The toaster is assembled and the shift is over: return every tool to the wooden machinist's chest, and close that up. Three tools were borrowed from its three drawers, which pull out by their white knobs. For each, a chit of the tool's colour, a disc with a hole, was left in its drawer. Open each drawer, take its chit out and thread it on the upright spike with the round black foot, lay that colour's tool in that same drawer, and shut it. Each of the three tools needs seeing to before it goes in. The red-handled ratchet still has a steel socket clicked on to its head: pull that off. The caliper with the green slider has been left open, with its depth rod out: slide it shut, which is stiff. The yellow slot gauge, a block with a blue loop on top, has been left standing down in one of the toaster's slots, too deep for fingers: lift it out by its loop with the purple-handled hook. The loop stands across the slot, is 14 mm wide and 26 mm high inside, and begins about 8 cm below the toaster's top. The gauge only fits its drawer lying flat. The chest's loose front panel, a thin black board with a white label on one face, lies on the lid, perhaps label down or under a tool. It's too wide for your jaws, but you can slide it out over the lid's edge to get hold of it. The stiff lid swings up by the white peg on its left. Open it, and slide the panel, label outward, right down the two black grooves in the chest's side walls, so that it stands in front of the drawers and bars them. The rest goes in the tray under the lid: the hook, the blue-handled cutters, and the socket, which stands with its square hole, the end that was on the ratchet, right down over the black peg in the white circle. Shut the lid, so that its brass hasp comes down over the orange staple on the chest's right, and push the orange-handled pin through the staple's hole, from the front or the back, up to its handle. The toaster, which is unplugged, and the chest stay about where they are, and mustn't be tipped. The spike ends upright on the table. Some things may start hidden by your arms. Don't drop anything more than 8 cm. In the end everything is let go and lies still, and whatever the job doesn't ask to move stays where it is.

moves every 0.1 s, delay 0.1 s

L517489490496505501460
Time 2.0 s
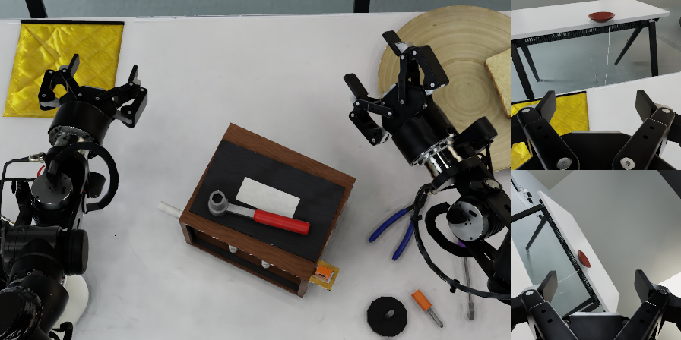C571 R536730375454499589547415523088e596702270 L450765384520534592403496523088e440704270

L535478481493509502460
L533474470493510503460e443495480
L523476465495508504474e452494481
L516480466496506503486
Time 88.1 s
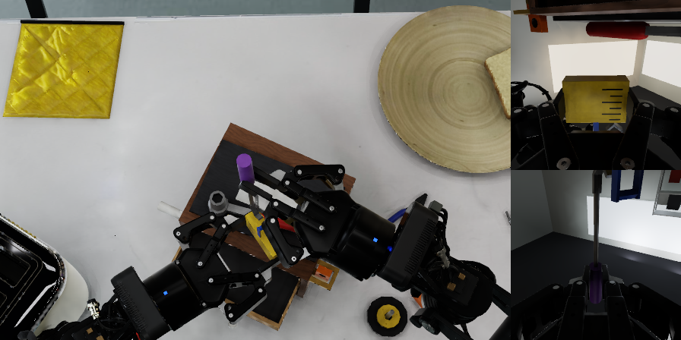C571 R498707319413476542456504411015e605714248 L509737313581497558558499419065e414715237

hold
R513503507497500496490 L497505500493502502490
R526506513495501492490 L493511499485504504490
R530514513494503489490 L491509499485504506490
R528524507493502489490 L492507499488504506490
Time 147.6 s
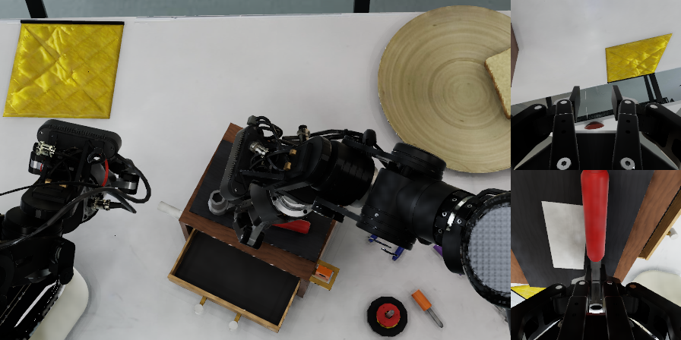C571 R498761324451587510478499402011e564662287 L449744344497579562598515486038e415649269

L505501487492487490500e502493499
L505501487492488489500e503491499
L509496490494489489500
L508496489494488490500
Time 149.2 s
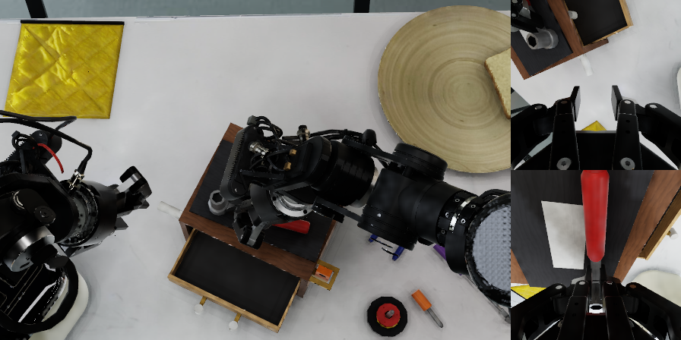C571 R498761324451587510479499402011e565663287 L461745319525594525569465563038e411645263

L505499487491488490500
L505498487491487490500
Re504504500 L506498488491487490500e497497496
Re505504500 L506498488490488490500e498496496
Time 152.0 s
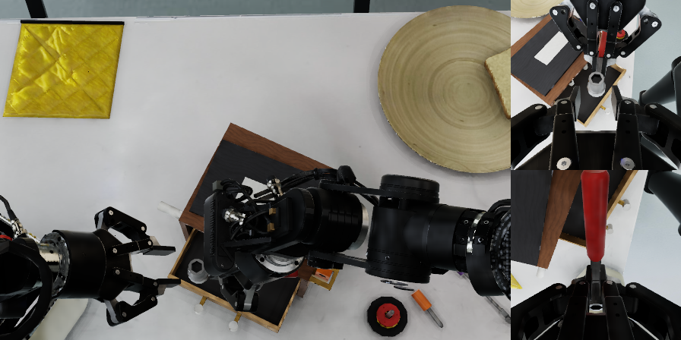C571 R492752300451587496507499400011e568655284 L477739296569571510485501599038e401648253

R498499500
R498499500
hold
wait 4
L506506501
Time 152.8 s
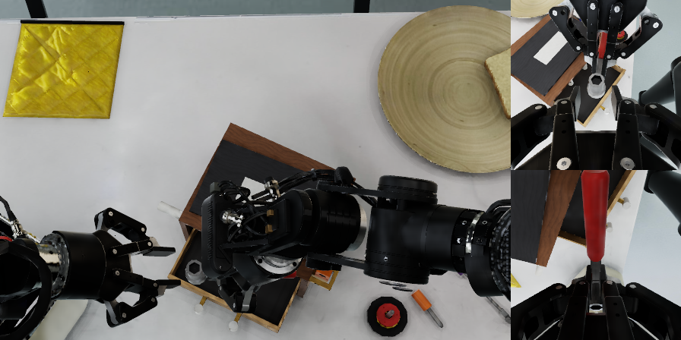C571 R492752299451587496507499400011e567654284 L477739296570571509485502599038e401648253

L510511502
L511513501
L509511501
L507508501
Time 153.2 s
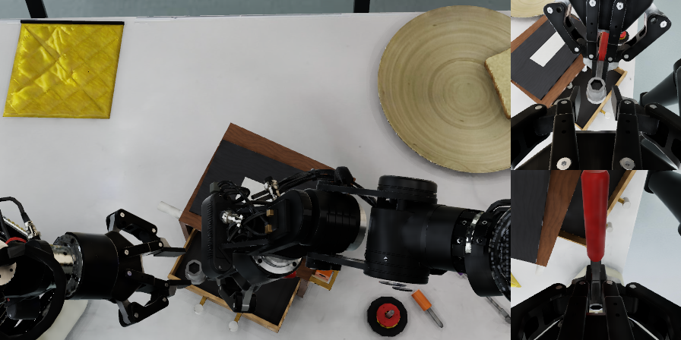C571 R492752300451587496507499400011e567654284 L480743296570571510485502599038e402650256

L505505501
L504505501
L504505502
L505505502
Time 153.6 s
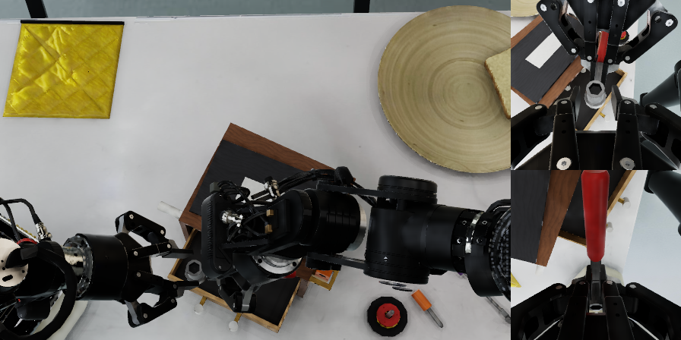C571 R492752300451587496507499400011e567654284 L482745297570571509485502599038e404651259

L505505502
L504504501
L502503501
hold
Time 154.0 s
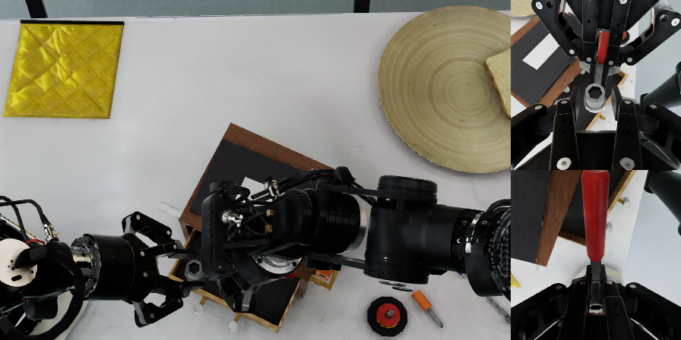C571 R492752300451587496507499400011e567654284 L484746297570571509485502599038e405652261

hold
hold
hold
hold
L500500500500500500461
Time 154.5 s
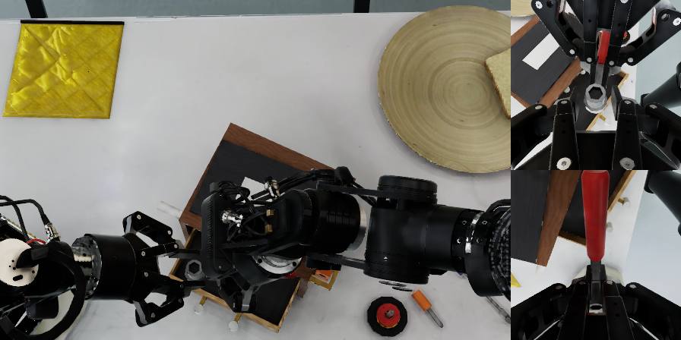C571 R492752300451587496507499400011e567654284 L484747297570571509485502599038e405653261

L500500500500500500461
L500500500500500500476
L500500500500500500479
L500500500500500500479
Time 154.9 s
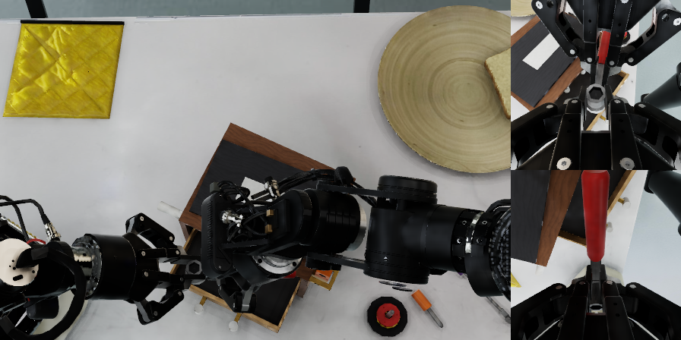C571 R492752300451587496507499400011e567654284 L484747297570571509485502599022e405652260

L500500500500500500479
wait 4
L500494500
L500488500
L501480500
R502501500 L501476501
L500484501
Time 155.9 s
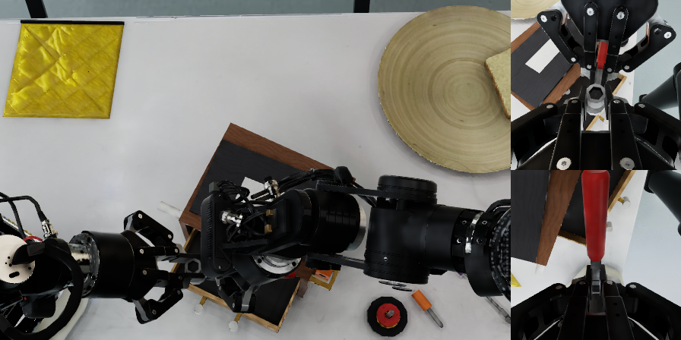C571 R491752300450587496507500400011e567654284 L484742297569571509485502599022e404650259

L500493502
hold
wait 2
R496513500504505499490 L493504509500492500490
R491525499509509498490 L486509519499485500490
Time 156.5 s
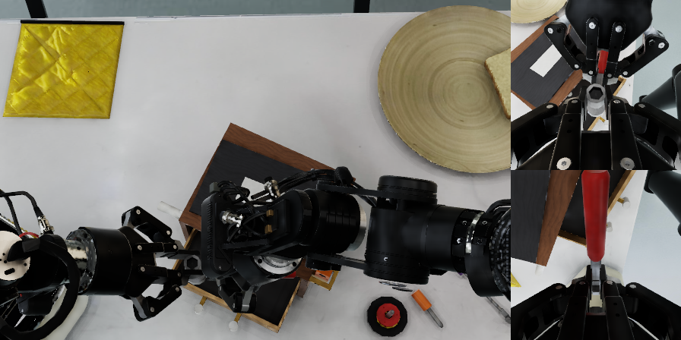C571 R491753301451587499505502400011e567655284 L484739298569571511483502598022e404649258

R490531492509508497490 L482513520499483500490
R491531493508509497490 L481513521499482500490
R495529498509509496490 L481512519499483499490
R497527501510508496490 L481511520499483500490
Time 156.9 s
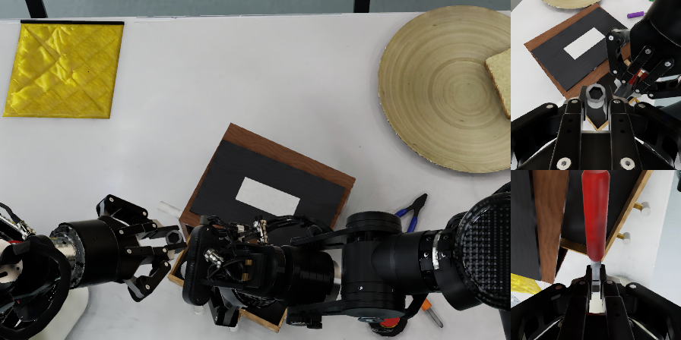C571 R489765303457587523488520403011e560664287 L477744308564571529456502590022e402651257

R499526504510507496490e484530504 L480511521499482500490
R499525506510506495490e483532502 L481510520500483500490
R498516502505504498490 L481511518499483500490
R497507496 L482510518499483500490
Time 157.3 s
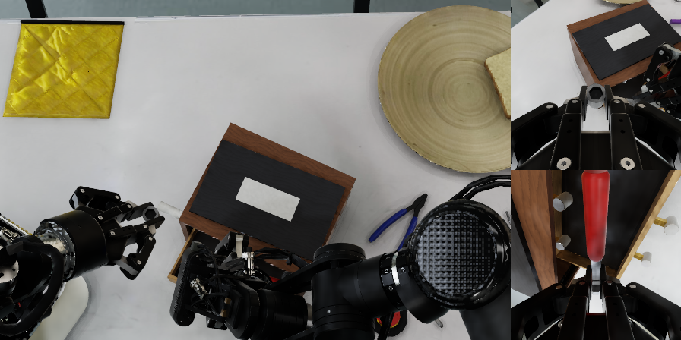C571 R489773306464585538481533408011e554673288 L469747317554571545434503575022e402654257

R499501499 L482510518500483500490
L482510518500483500490
L481511517499483500490
L482510517499484500490
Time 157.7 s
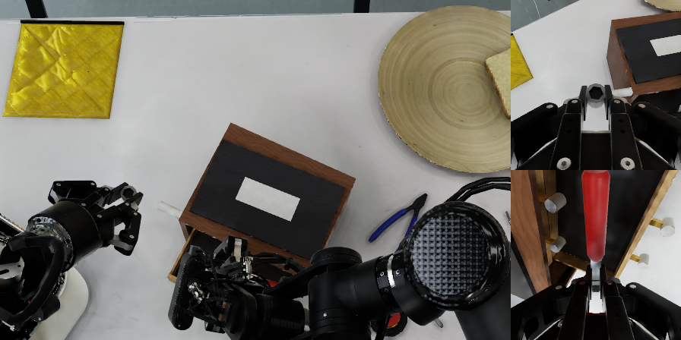C571 R489773306464585538481533408011e554674288 L462750324543571556419503558022e402657259

L490507509499491501490
L491506507500492501490
L489505510500490500490
L489506509500490500490
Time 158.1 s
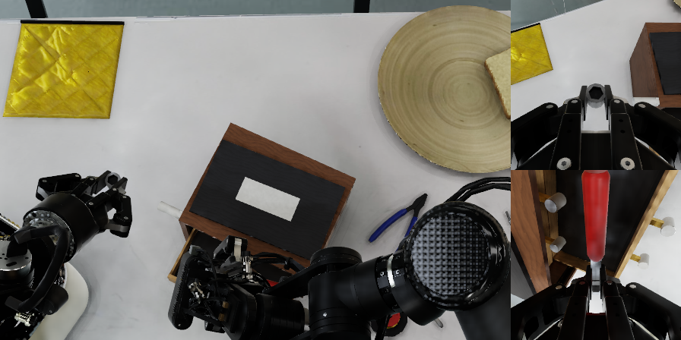C571 R489774306464585538481533408011e554674288 L457753329532571563410503543022e404659261

L494504505500494500490
Re503506500 L496504504499496500490
Re504506500 L494503505500495500490
L494503505500495500490
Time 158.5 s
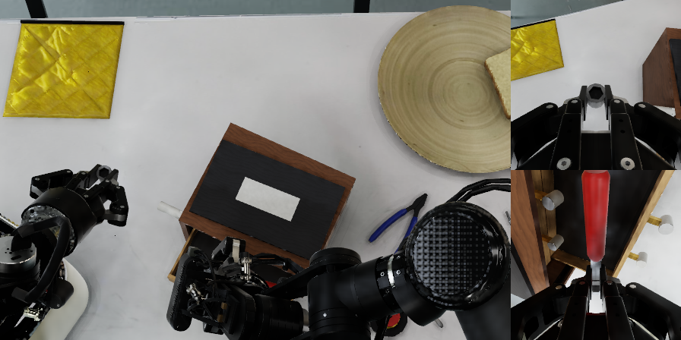C571 R489774305464585537481533407011e554675288 L454754332526571565406503534022e405660262

L495504503499495500490
L495503504500496501490
L496503504500496500490
L496502504500496500490
